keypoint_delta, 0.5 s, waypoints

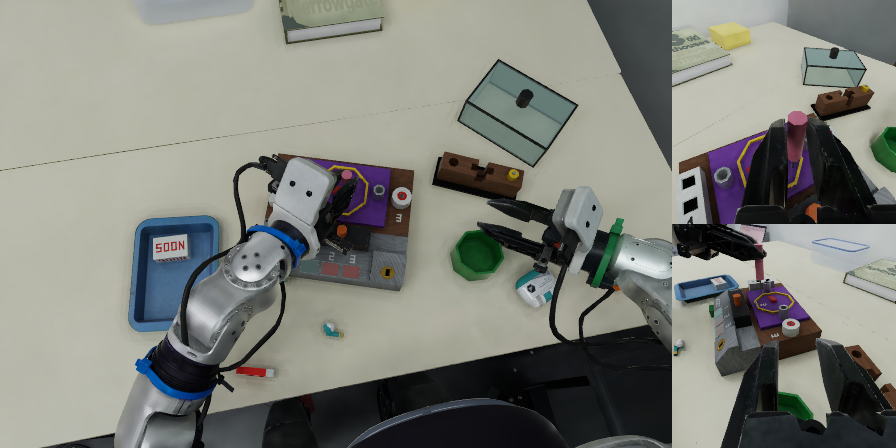R 185 561 218, -86 26 45, 46 0 89, 23. L 12 544 258, 56 31 77, 82 -5 -57, 11. Camera 686, 0 94 35, 100 0 0

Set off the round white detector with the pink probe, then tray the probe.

R500500500498500496502500504 L333459462441589481454594457
